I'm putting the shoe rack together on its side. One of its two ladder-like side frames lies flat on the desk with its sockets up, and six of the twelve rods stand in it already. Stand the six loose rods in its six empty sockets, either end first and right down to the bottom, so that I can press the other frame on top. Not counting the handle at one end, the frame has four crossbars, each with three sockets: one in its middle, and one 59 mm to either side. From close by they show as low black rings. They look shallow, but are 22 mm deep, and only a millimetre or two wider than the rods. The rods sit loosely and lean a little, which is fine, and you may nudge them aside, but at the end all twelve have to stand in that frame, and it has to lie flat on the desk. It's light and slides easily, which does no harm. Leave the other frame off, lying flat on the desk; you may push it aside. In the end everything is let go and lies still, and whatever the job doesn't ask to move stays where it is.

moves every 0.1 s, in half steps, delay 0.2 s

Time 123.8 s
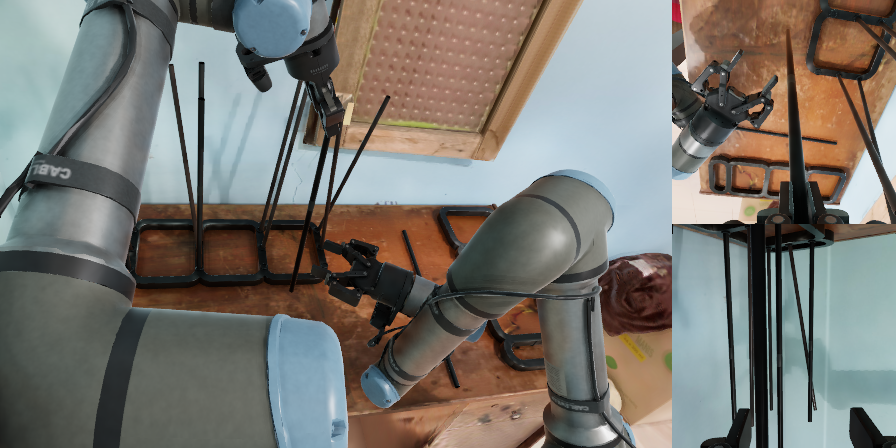C544 R528672405406500533467500406066 L517610423539591515467499594012

L452514551
L487504513
hold
hold
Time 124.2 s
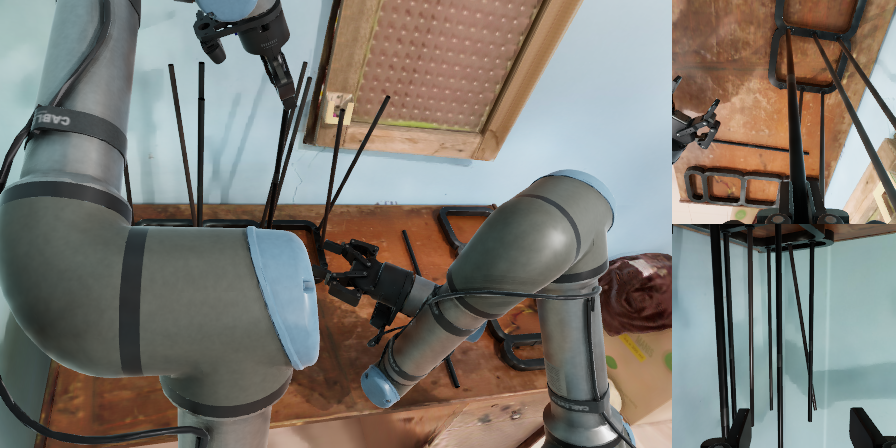C544 R528672405406500533467500406066 L505614437540591514467500594012

hold
R502502504498500498500
R509506515494504496500
R518512531491510491500
R531520548485516487500
R544528559479522482500
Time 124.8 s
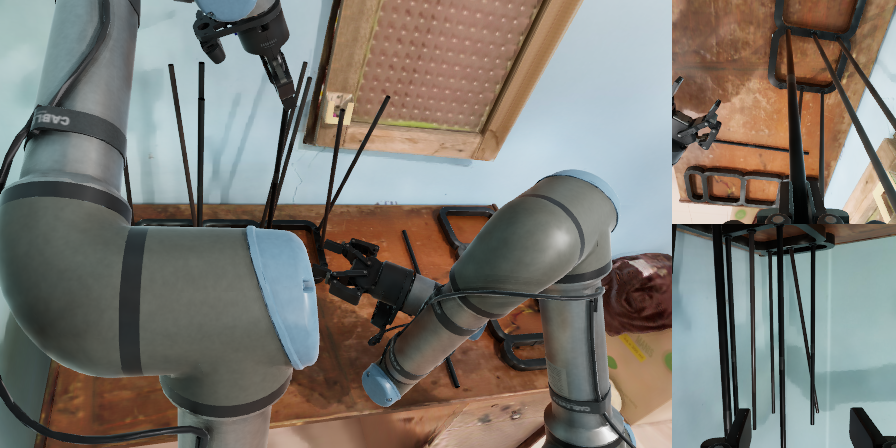C544 R529673407406503535465498406066 L505614437540591514467500594012

R559538567476526478500
R573546568472530474500
R589556567470532470500
R604564558468534468500
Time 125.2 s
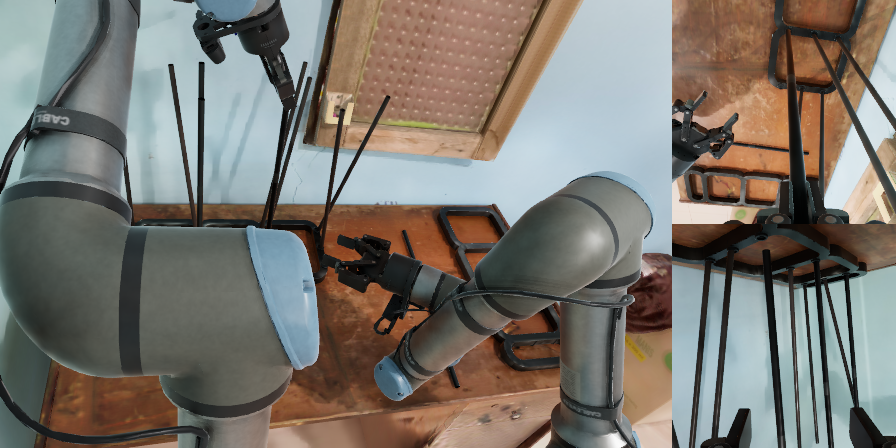C544 R538679418414521547450491414066 L505614437540591514467500594012

R619570549466536467500
R628574536466536467500
R637576520466536465500
R644578503466534465500
